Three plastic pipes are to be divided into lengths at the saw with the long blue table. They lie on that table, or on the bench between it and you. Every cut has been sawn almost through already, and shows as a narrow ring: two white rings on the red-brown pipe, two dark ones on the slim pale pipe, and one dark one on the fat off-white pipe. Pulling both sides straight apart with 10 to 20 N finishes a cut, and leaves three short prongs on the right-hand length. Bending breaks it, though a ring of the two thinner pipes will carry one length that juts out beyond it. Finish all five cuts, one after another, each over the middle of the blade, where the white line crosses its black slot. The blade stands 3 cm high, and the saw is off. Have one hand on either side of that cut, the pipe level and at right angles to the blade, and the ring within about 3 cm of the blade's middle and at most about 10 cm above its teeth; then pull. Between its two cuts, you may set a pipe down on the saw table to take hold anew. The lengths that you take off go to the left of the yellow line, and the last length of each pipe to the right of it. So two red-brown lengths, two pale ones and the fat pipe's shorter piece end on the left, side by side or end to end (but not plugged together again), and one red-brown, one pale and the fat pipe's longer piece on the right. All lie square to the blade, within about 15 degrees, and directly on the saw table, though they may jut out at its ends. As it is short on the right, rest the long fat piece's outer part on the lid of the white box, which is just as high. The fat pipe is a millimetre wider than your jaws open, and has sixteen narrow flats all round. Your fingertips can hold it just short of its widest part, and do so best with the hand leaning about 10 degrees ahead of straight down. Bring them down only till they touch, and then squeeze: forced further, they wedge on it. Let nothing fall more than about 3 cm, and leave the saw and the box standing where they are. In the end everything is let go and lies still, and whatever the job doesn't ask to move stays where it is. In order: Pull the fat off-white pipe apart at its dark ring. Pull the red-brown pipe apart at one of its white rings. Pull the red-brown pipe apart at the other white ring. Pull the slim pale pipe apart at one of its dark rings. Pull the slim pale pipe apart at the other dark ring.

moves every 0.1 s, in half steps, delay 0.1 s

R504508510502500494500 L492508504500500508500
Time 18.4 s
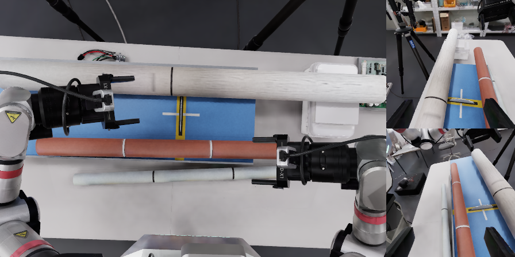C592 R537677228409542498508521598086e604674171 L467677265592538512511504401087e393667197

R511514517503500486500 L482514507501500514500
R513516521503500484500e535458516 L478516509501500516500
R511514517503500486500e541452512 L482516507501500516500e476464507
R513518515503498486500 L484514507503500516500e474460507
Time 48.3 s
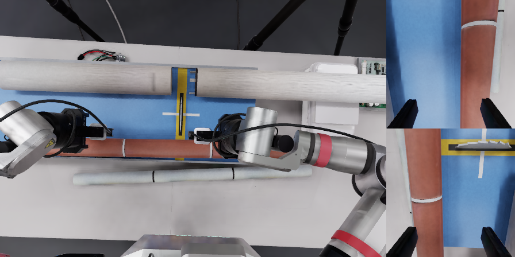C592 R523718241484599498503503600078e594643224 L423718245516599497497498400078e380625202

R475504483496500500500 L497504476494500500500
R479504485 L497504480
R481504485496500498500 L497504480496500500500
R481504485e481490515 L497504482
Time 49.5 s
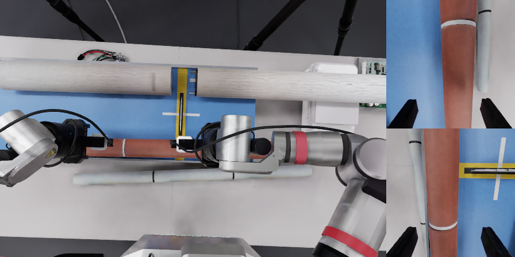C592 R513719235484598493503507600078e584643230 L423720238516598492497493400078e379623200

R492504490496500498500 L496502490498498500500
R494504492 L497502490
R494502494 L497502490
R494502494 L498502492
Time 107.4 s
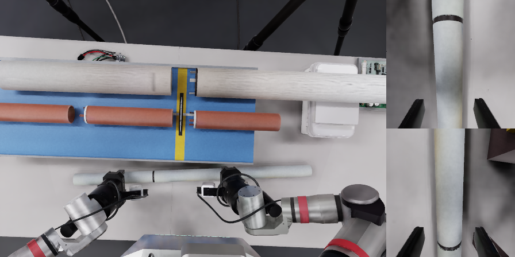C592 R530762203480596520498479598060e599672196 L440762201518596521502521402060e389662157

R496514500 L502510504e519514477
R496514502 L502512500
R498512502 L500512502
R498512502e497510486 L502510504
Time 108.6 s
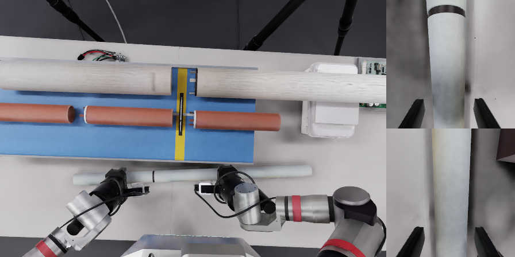C592 R528768204480596520498480598060e596675194 L441767202518596521502521402060e394667152

R500506502 L504506504e517510483
R500506502 L502506500
R500504502e499506488 L500506500
R498504502e499506488 L502504502
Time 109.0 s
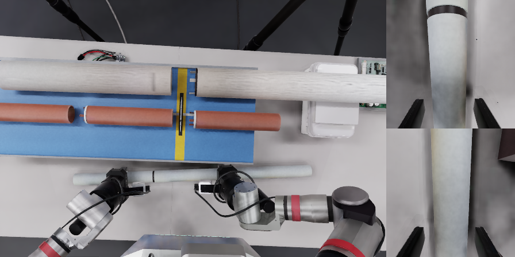C592 R528769204480596520497479598060e596676193 L441768202519596521503521402060e396669150

R498506502 L502504504
R498506502 L502506504e513508489
R500504502 L502506502e515508487
R500504502 L502506500
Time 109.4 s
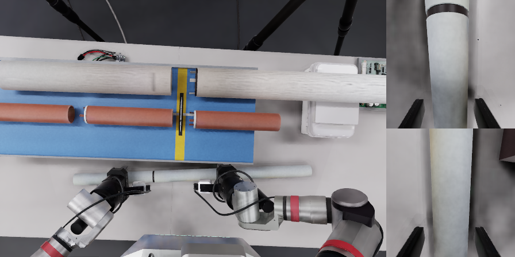C592 R528770204480596520498479598060e595677192 L442769203519596521502521402060e398670150

R498504502 L500504500
R498502500500502500460 L500502502500502500460
R500500500500502500460 L502500504500502500460
R502500502500500500460 L500500502500500500460
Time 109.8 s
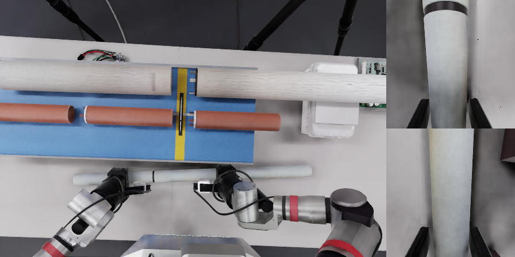C592 R528770204480596520498479598042e595677192 L442770203519596520502520402043e398670149

R502500500500500500460 L500498502500500500460
R500500500500500500460 L500498502502500500460
R500500500500500500460 L500500500500500500460
hold
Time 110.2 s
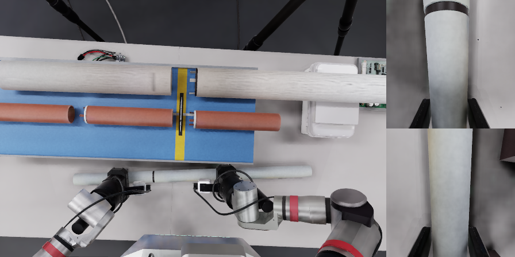C592 R528770204480596520498479598042e595677192 L442770203519596521502521402043e398670149

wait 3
R500488498 L500488502
R500476496500502500490 L500476502500502500490
R500470494 L500470502502504500490
R500472494500504500490 L500470504
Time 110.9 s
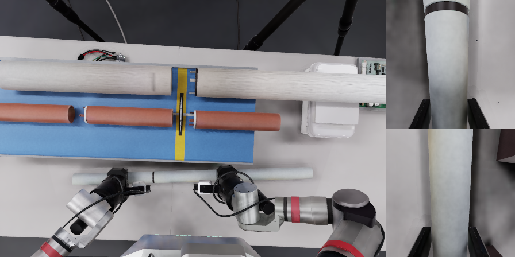C592 R528766204481596520499479598042e596676192 L442766203519596520501521402043e397669149

R500484496 L498484502
R500482496 L500484502498502500490
R500474496500502500490 L500476502e500494492
R500470496498504500490 L498470506498502500490e499492490
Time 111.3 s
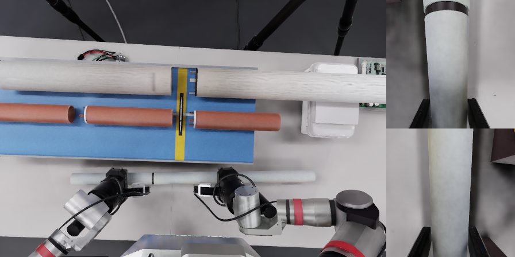C592 R528762203481596520501480598042e598675192 L442762203519596519499520402043e395666149

R500472494 L500472504498502500490
R500472496498504500490e509496490 L500472506
R500470496e509496490 L500472504498504500490
R500470492498504502490 L500472504
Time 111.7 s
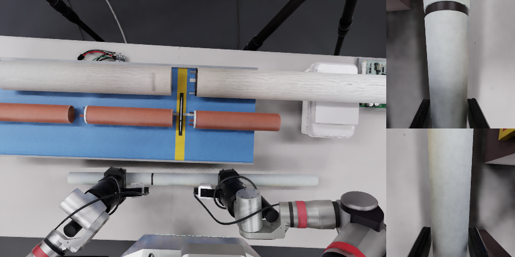C592 R528756201482597519503481598042e599674191 L442756204520597517497518402043e394665149

R500480496 L500480504
R500480500494502500490 L498480502496500500490
R500474500492500500490 L500476500492500500490
R502470508494500500490 L502472506492502500490
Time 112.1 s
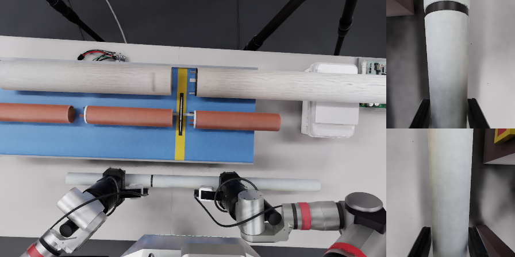C592 R528752200482597515505485599042e601672192 L442751204520597514496515401043e392663151

R502470506492500500490 L502472504492500500490
R502470506492498500490 L502470504492500500490
R502470506492500500490 L502470504492500500490
R502470506492500500490 L502470506492500500490
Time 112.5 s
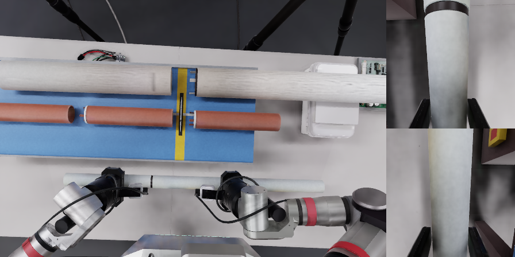C592 R529746200481598509504492600042e602668195 L443745204520598507496508400043e390662155

R502478506 L500480506
R502478508496500500490 L502480506496500500490
R504474506492500500490 L504474504492500500490
R504470510494500500490 L504470510494502500490
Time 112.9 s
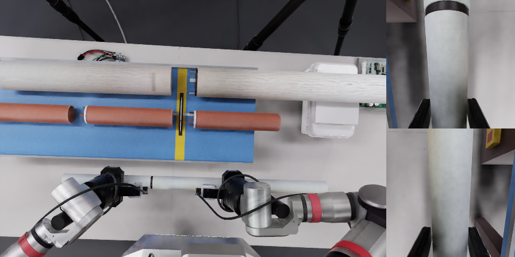C592 R530741201481598503505498600042e604665198 L443741205519598502496502400043e388662159

R504472510494500500490 L504472510494502500490
R506472510492500500490 L504472508492500500490e478484549
R506472510494498500490e507468526 L504472508492500500490e475478557
R507474514e507468524 L507474514
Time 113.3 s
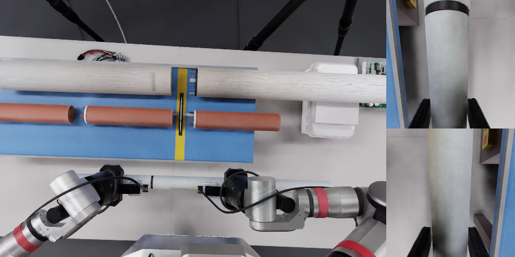C592 R531735202481598498505503600042e605660201 L444735206519598496497497400043e385660167

R509476516 L509478516
R509476516 L509478516e486482543
R509476518 L509476518e482474549
R507476516 L507476518
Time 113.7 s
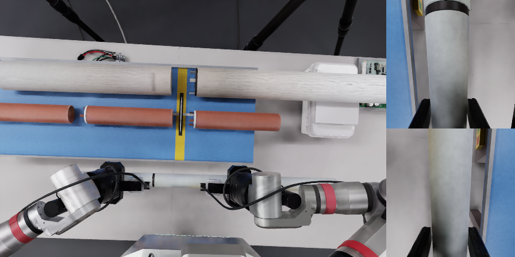C592 R532731205481598497504504600042e607655204 L446730209519598495496496400043e383658175

R509480520 L509482520
R511482523 L511484523e496486544
R511484525 L511486525e495480552
R509486526 L509486528
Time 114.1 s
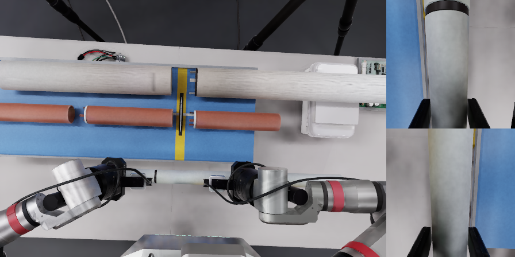C592 R535727209481598497504504600042e608650205 L448726213519598495496496400043e382656183

R511486525 L509486526
R509488520 L509490520e500484536
R509490520 L509494522e498478542
R509492524 L509492526
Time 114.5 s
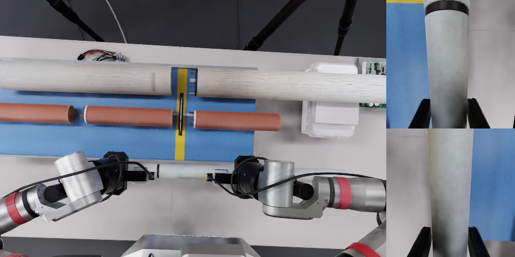C592 R537725213481598497504504600042e610646206 L451724217519598495496496400043e383654190

R509490528 L509492530
R511490527 L511492527
R511490527 L511492527e506484540
R511490527 L511492527e504476544
